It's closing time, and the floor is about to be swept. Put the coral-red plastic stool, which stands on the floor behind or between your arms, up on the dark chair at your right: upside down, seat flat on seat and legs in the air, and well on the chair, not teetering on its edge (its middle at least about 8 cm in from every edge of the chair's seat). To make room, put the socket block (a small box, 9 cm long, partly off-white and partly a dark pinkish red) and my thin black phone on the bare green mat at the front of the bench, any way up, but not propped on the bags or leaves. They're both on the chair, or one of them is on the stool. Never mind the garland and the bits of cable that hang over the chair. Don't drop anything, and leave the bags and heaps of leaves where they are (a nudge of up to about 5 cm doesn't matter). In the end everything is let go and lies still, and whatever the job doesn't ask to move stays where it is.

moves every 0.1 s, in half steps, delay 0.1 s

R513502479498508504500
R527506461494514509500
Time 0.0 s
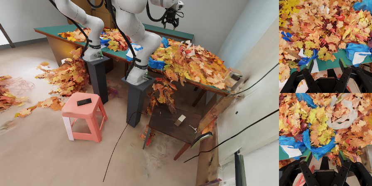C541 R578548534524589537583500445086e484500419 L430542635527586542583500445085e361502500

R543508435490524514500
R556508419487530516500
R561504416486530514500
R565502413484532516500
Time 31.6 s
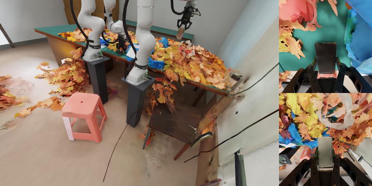C541 R612551548493599490585501448042e524475478 L458638594498600496590500457066e409477565

R513490515 L523488520508494494490
R515490512 L522486519509494496490
R518490509 L522484519509496496490
R517490508 L522484519509496496490
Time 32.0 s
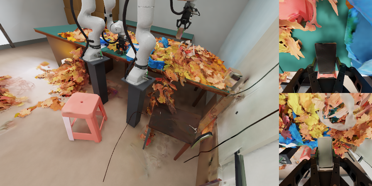C541 R611551550493599490586501448042e525475479 L458639594499600496591499458066e409477566

R516490506 L522482522509496496490
R513494501 L517484518508496497490
R511496498 L509488513507496500490
R505498497 L503490508
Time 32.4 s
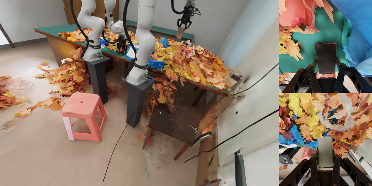C541 R613550551492599490585501447042e527476479 L461637596501600499591499459066e409477566

R502498496 L499494506
R498498497 L497496502
R498498497 L496498501
R498500497 L495500496
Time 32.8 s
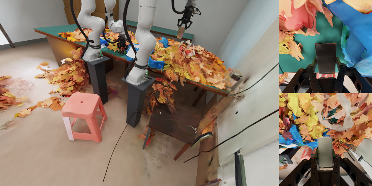C541 R613550551492599489585501447042e528476480 L462637597501600500592499460066e409477565

R498500497 L495502496
R498500497 L494502494
L494502494
L495502496
L498500497
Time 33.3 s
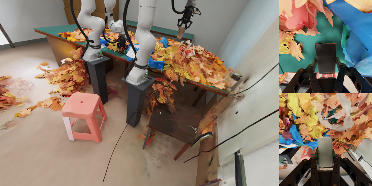C541 R613550551492599489585501447042e528476480 L461637597500600500591500460066e409477564

hold
hold
hold
R498502497
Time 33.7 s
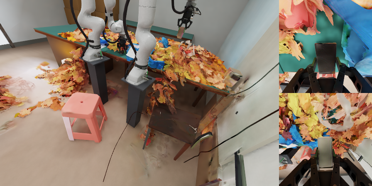C541 R613550551493599489585501447042e528476480 L461637596500600500591500459066e409477564

R498502497
R498504497
hold
hold
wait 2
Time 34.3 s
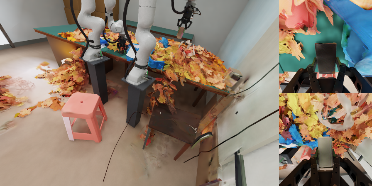C541 R613550550492599489585501447042e527476479 L461637596500600500592500460066e409477564

hold
hold
R483504526502494499490 L500508500
R465506548502490499490 L500514500
R453508563502486499490 L500518500
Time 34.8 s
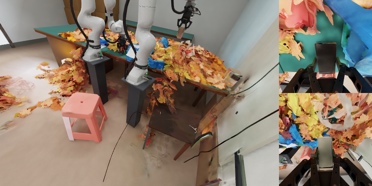C541 R611550552493599489586500449042e527476480 L461637596499600501591501459066e409477565

R442512572502484499490 L501522502
R436514574504486499490 L506526501495498496490
R440514569504488499490 L511526498494498494490
R437516568504488499490 L517522496493498493490
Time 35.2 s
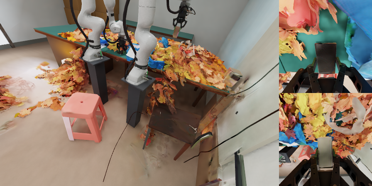C541 R602552562495599488590500457042e526476481 L458639597497600503591504459066e409478568

R435516568506486501490 L519516497493498493490
R435514565506488501490 L521512498496498493490
R430514564506486501490 L519510499496500493490
R425516565507486503490 L519508499497500495490
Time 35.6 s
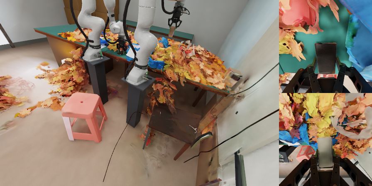C541 R593554570497599488594499465042e524476482 L459640596498600501591503459066e409478571

R427516561507486503490 L517508501497500495490
R424516558507486503490 L514508500497500495514
R420516556507486503490 L511508498497498495511
R420514553508488504490 L506506498496498498511
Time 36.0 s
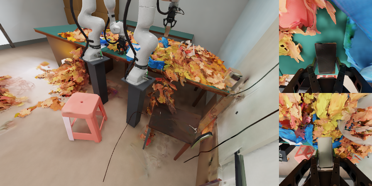C541 R582556578498599489597499474042e523476482 L461640597500600500591500459070e409479573

R417514553508486504490 L502502499497500499506
R415514550509486503490 L499500498
R419514547508486502490
R415514545508484502490 L496498501
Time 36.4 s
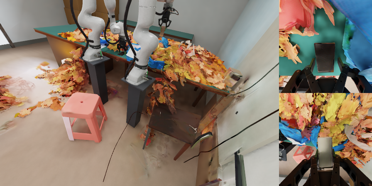C541 R569559586499600491599500484042e520476483 L462641596501600499592499460077e410479575

R411514543507484503490 L496498501
R414514541508484504490 L496498501
R413514539508484504490 L494480502
R410514538508482504490 L492462503
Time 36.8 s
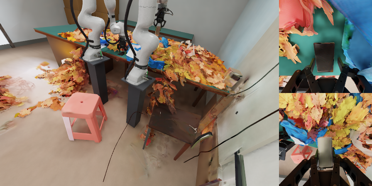C541 R558561591500600493600500493042e519476483 L463641596502600498592498460077e410479572

R414514536508482504490 L488450503
R414514533509482506490 L478426507508504504500e486478310
R415514531509482506490 L475406509512504507500e467484279
R414512529509480506490 L479390509513504506500e446496269
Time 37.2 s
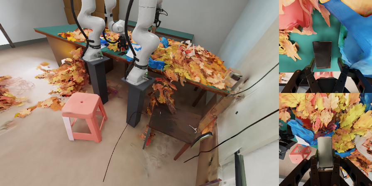C541 R545564595500600495600500502042e517476483 L463634595502600494592496462077e408477559

R435508522508484504490 L487406509512506504500
R437508521508484504490 L487402513511504502500
R432508521509484506490 L485402513508504502500
R421512522509480506490 L483396511
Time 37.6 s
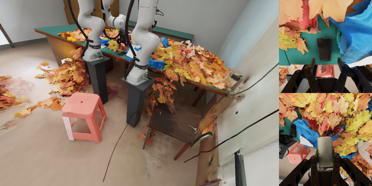C541 R536566598500600497599500510042e515476483 L461622597500600498592499460077e403477537

R433508518507484507490 L490410507
R431508515507484507490 L486410512
R426508516507482507490 L479410519
R420512517507480507490 L473404525502504496500
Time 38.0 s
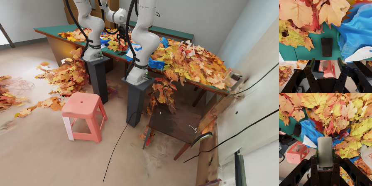C541 R526568599500600499598501519042e514476483 L459610599500600500591500459077e396480523

R431508515507484507490 L476420521
R427510513507482507490 L467426529504506499500
R424510512508480509490 L458430538504506502500
R415514514508478509490 L450428548503506501500
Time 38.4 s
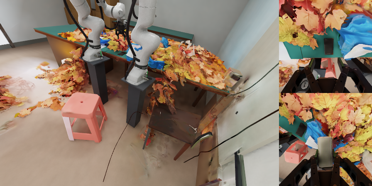C541 R516570601499600501596501528042e513476483 L456600604502600501591499458077e392484516

R433508511507482507490 L459442539
R428510507507482507490 L454444546501506502500
R422512509508480509490 L450444551502506503500
R412514509508478509490 L444440557502506503500
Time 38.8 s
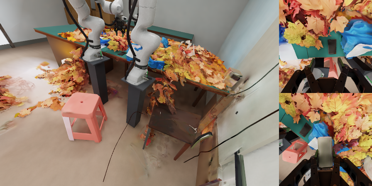C541 R506573601497600503593501537042e512476483 L450592610503600502590499456077e391485513

R404516504508476509490 L440436562501506502500
R401516504509474511490 L439434563501506502500
R403516502509474511490 L437436561501506502500
R402518501509474511490 L437436561501506502500
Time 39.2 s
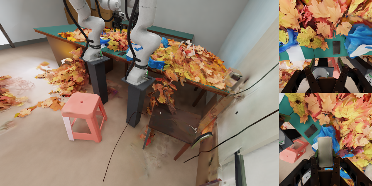C541 R493576601495600506587501549042e510476482 L443584620503600504588499453077e392485513

R400518497508474512490 L437436561501506502500
R398518496508474512490 L439438560499506503500
R396518495509472513490 L437438561499506503500
R396520495509472513490 L439440563498506501500
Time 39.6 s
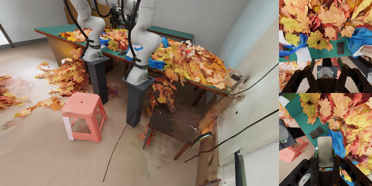C541 R480580599492599509580501560042e509476482 L435576629504600506587499450077e393484514

R396520495507472514490 L439442563497506502500
R395520494507472514490 L438444566497506502500
R393520495507472514490 L436446567497506502500
R393520495507472514490 L438446566497506502500
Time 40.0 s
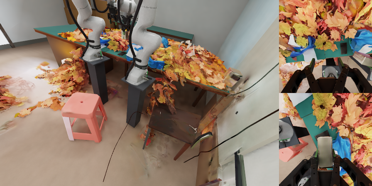C541 R466583596488599511571501571042e508476483 L427567638505600508585500448077e394483518

R393520495507472514490 L438448566497504502500
R393522495507472514490 L438448566495504503500
R394522496506474513490 L439450563495504503500
R400532497506474513490 L445458554495504503500
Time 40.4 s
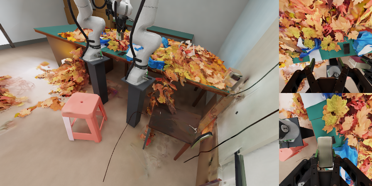C541 R452587593482598513560501580042e509477486 L420559647506599509584500446077e394480523

R402540501507474510490 L450466548495504503500
R413544503505476511490 L458474538495504503500
R422556506505482511490 L466484525495502503500
R432566510502486511490 L474492515496500505500
